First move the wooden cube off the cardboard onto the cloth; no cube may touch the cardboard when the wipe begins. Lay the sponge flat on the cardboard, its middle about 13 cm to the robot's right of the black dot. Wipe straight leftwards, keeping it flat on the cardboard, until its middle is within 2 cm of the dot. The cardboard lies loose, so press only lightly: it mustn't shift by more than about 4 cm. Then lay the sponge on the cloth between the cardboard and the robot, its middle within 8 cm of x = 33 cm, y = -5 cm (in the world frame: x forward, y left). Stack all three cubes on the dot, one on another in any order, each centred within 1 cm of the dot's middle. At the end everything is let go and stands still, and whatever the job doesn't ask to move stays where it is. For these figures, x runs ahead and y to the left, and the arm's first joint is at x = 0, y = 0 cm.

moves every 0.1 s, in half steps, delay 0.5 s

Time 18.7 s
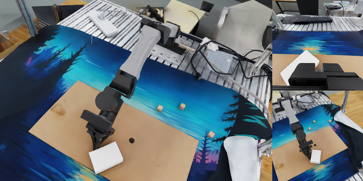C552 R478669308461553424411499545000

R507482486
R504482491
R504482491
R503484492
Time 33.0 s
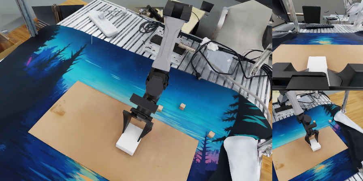C552 R509666319454537419413499549056

R508498496
R505498496
R504498498
hold
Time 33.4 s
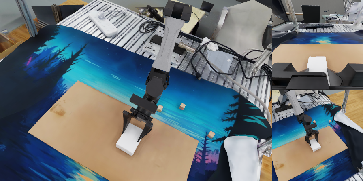C552 R509667319454538420413499550056

hold
R501482498
R501464498
R497424512497500501490
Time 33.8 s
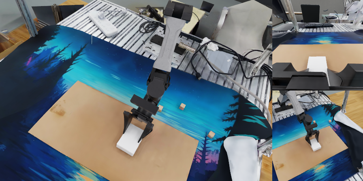C552 R509667318453539421414499551056

R495386526
R488374566492502502490
R479378601488502504490
R475426637491504503490
R463468651495506504460
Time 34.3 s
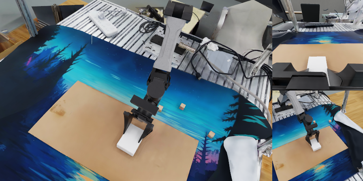C552 R510667318453540421414499551056

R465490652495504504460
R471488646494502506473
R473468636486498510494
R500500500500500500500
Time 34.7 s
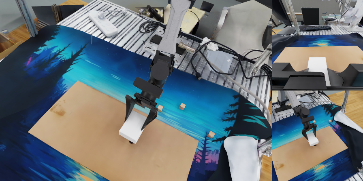C552 R510652328453539421414500551054

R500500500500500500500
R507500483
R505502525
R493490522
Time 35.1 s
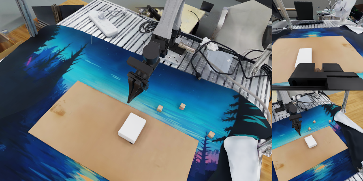C552 R506657356450545426417500556000

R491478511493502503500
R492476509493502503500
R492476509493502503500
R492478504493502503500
